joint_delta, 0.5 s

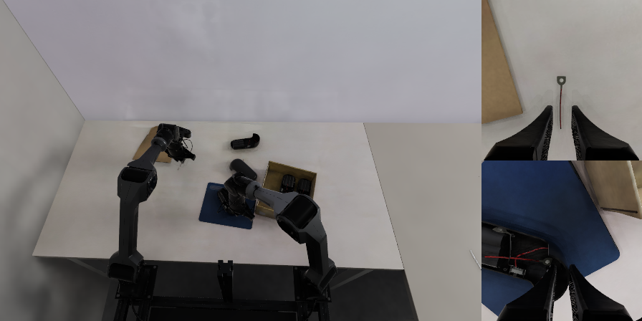R joints 46 113 -74 0 57 89, 245 -35 50, -1 -1 -100, -68 -74 1, 12. L joints -8 132 -110 -3 63 12, 485 221 41, 9 -3 -100, -34 -94 0, 19. Camera -166 -36 1053, 54 -1 -84, 2 -100 2

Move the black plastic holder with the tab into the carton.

R498499509500499498499 L500500500500500500501
